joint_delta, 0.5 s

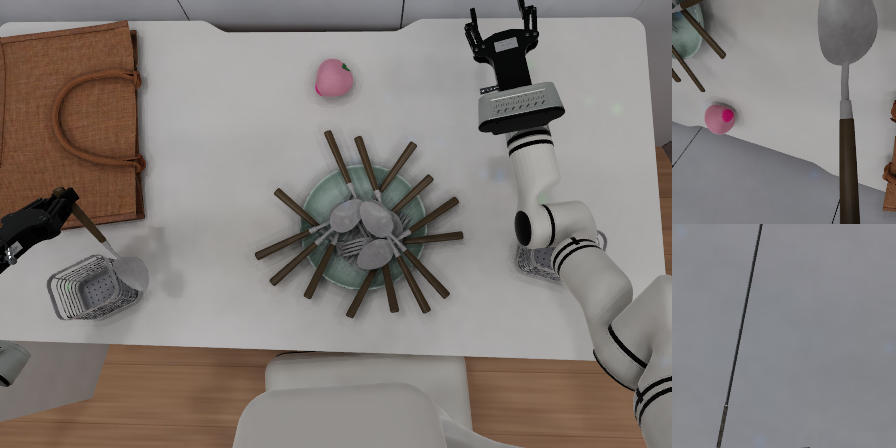R joints 40 116 -124 -22 59 -43 -18, 600 -203 180, 99 12 -5, 13 -96 24, 62. L joints 30 -78 73 101 -111 -54 213, 319 378 253, 75 -37 -55, 14 90 -41, 12. Camera 158 -9 889, 18 6 -98, -1 -100 -6

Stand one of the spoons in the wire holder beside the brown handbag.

L608360360450402414822497
